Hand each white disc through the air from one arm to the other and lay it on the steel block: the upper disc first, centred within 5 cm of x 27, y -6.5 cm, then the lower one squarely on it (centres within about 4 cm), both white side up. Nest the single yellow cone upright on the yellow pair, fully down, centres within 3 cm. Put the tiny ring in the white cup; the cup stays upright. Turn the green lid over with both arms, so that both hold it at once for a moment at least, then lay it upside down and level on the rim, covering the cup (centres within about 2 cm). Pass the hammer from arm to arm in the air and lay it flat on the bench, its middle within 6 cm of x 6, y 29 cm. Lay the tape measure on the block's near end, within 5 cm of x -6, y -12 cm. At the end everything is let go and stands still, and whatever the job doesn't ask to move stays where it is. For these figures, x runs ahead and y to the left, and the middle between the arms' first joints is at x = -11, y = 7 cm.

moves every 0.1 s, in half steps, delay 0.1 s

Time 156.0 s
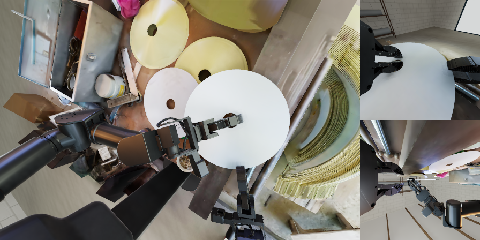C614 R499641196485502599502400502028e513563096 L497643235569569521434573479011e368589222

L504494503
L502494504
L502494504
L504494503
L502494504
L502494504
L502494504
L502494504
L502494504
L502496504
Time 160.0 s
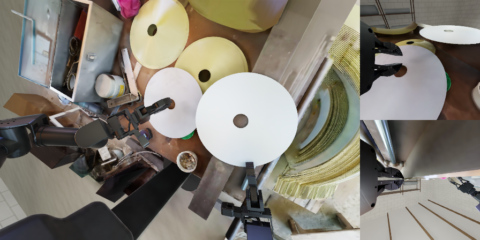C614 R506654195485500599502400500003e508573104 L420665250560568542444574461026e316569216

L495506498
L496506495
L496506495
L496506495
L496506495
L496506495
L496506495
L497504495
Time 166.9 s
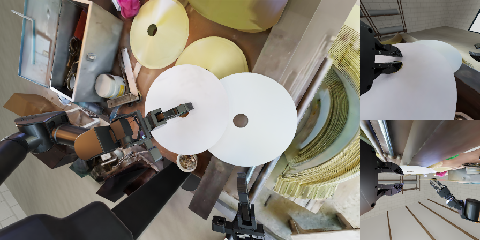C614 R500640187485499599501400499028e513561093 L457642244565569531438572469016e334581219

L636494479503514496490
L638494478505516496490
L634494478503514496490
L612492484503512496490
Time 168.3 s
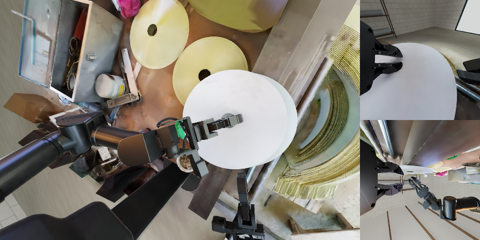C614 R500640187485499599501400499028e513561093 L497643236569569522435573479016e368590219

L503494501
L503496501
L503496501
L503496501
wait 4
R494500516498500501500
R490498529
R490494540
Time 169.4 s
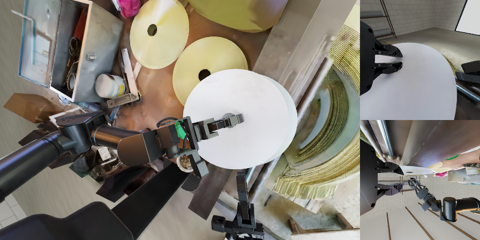C614 R499641188484501599501400501028e513561094 L497642236570568522435573479016e368590219

R492496544500500500500
R494496538
R494494529
R494498516
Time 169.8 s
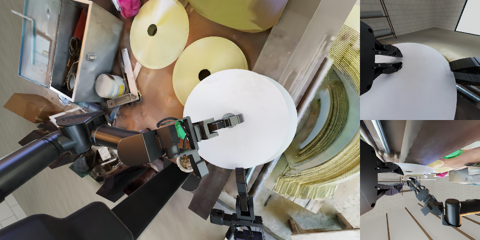C614 R498641195485502599501400502028e513562095 L497642236570568522435573479016e368590219

R495498507
R497500504
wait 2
R496498502
R496498502
hold
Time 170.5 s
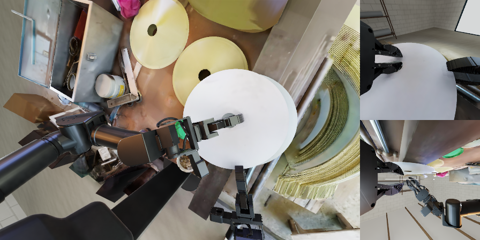C614 R498640196485501599501400501028e513563095 L497642236570568522435573479016e368590219

hold
hold
R499500503500500500473
R499500503500500500473
R499500503501500502481
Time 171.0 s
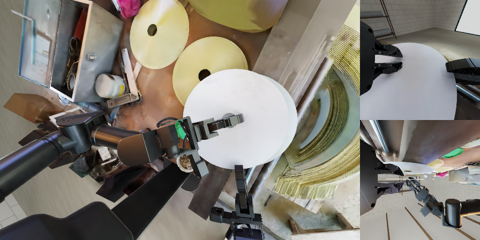C614 R497641196485501599501400502012e513563095 L497642236570568522435573479016e368590219

hold
hold
hold
hold
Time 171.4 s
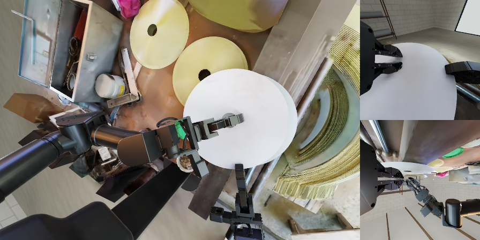C614 R497641197485501599502400501003e513563096 L497642236570568522435573479016e368590219

R500498500 L499502498500500500514
L499502498500500500508
L496504497494500516506
L495506498491500531500
R504496503 L487486495493500523500
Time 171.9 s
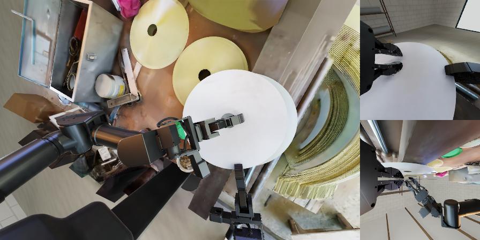C614 R497641196484501599502400502003e513563096 L497642235562576519428565477022e370590220

R503496501 L476474496498500510500
R504502498 L443468510499494503500
R506504495 L418464528499486503500e432492520
R533522475 L406488563499478503500e426490516
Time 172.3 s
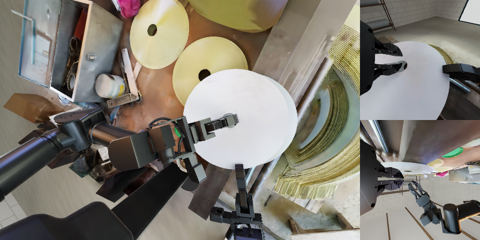C614 R498641196485501599502400501003e513563096 L490636237559578520426562475022e368588223

R554540456504500498498 L412506585500474500500
R552554461 L406520601499470503500
R531554476 L408518600499470503500
R512540492 L409516602498470501500
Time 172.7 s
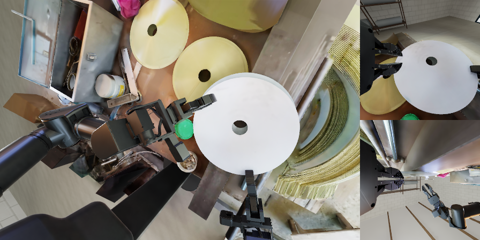C614 R506648190485499599502400499003e511567099 L473635254554578531432562462022e355586225

R505530497 L407518598498470501500
R500514500 L406516601501468502500
R500504500 L408518600501470502500
L406518601499470503500
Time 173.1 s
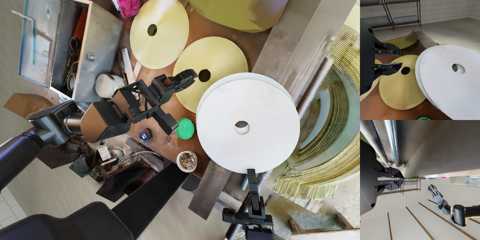C614 R507653189485500599501400500003e509572102 L455637276547578542443563447022e346583226

L403518602499468503500
L406516601499468503500e478494495
L404518600499470503500
L405518601499470503500
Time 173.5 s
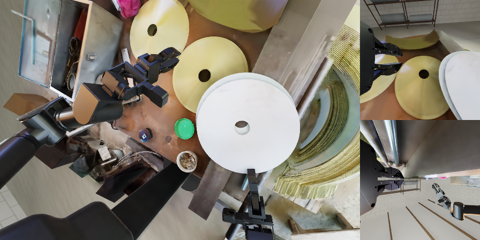C614 R507653189485499599501400500003e509572102 L439639294538578550454563437022e341582226

L405518601501470502500
L405522601501470502500
L404526600499472503500
L406542594499480503500
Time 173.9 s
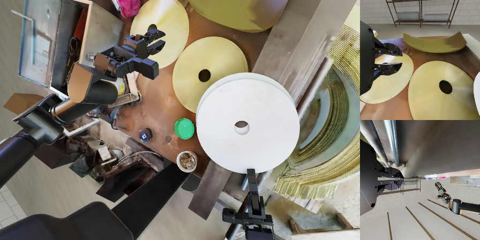C614 R507653189485499599501400500003e509572102 L422643314527578556467563429022e340580228

L410556590501486502500
L408574580499492503500
L411580574
L424568559
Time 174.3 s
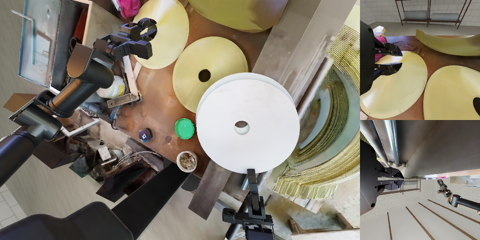C614 R507653189485499599501400500003e509571102 L407655331524578558473563427022e341579231

L437552548
L467528525
L485514505
L499506498
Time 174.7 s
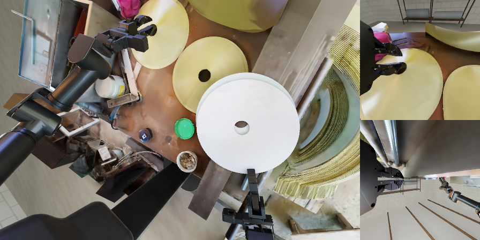C614 R507653189485499599501400500003e509571102 L398663339522578559473563427022e344577235

L496504497
L495504498
L495504498
L493504499
L493504499
L493504499
L495502498
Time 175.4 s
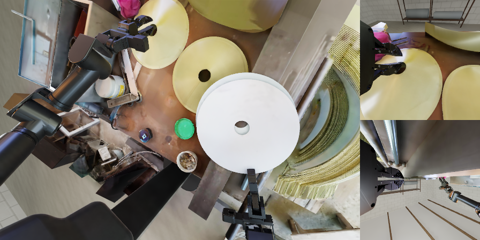C614 R507653189485499599501400500003e509571102 L398663339522578558473563427022e344577235

L496502497
L497502499
L497502499
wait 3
R500500500500500500526 L499514507
R499500498500500500526 L501524515
R499502498500500500521 L506526517
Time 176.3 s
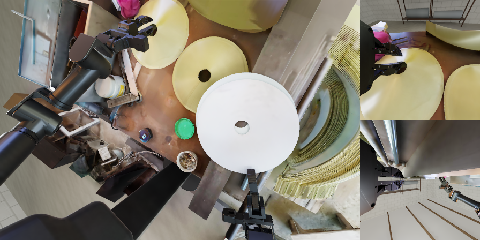C614 R507652189485499599501400499014e509572102 L397665339522578558473562427022e345577235

R501504497500500500508 L509520518
R504506476 L506518517
R504508458 L507518514
R500492449496492500500 L505516511
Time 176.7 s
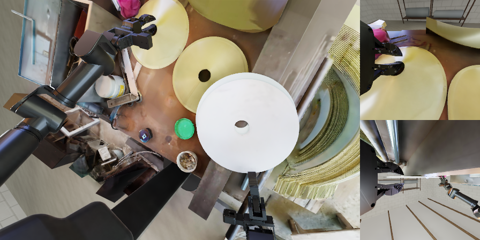C614 R508652187485497599502400497028e509571102 L398669343522578558473562427022e352577238

R497472453496482500500 L507512510
R490434489497470499500 L503506507
R481412520497462499500 L504500503
R485414534499466498500
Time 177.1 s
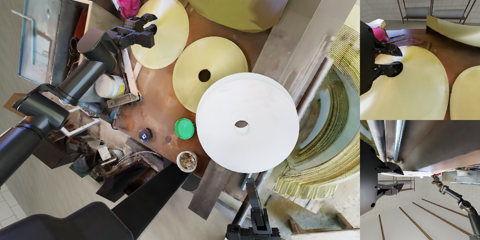C614 R506643182469499595502400500028e515563099 L399671344522578558473562426022e355577240

R489432528499472498500
R494466514499486498500
R503490505
R499504498
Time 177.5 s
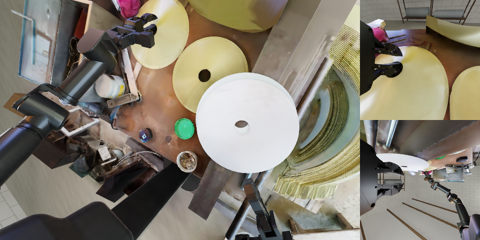C614 R504631186454499589501400500028e523553100 L399671344522578558473562427022e355577240

R499506498
R501506497
R501506497
R501506497
R501506497
R501506497
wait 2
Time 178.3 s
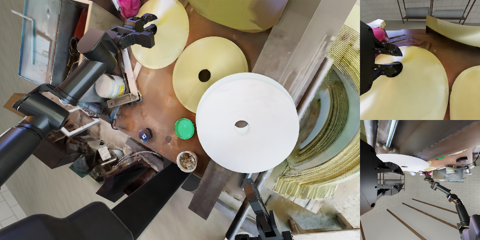C614 R504632186455500589501400500028e523553100 L399671344522578558473562427022e355577240

hold
hold
L500500500500500500477
L500502500500500500477
L500502500500500500482
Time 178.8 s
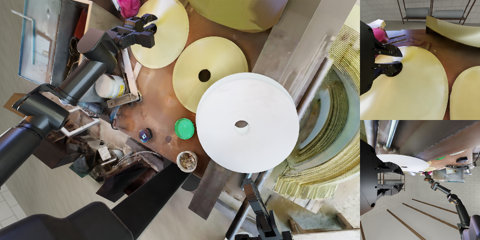C614 R504632186455500589501400501028e523553100 L399671344522578559473563427018e355577240

L499502498500500500482
L499502498500500500482
hold
L505480491507502497490
L510456484514504493490
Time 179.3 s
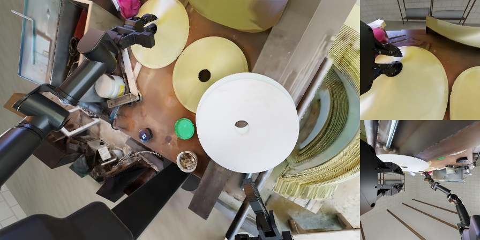C614 R504632186455500589501400501028e523553100 L400670344523577560473564428016e352577238

L516432477521506492484
L521418470526506490487
L550432447520514490488
L570456424513522494488
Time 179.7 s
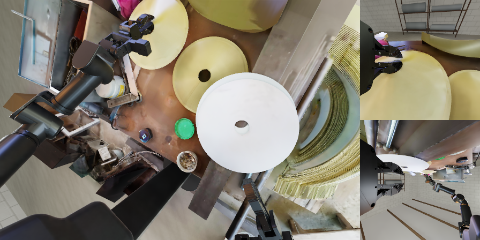C614 R504632186455500589501400501028e523553100 L404658339529567568474574438012e342579231

L586478412505526497490
L589490408502526499490
L591494407500526500490
L593496407502528499490
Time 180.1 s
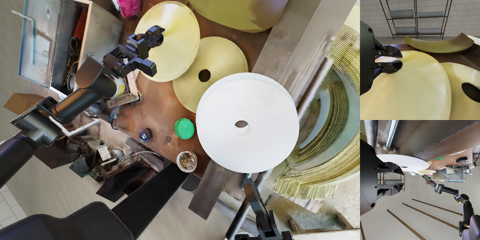C614 R504632186455500589501400501028e523553100 L420654321542564565466577446012e337580225

L595496407502528499490
L595496407499528498490
L594498415499522498490
L591502423500518500490
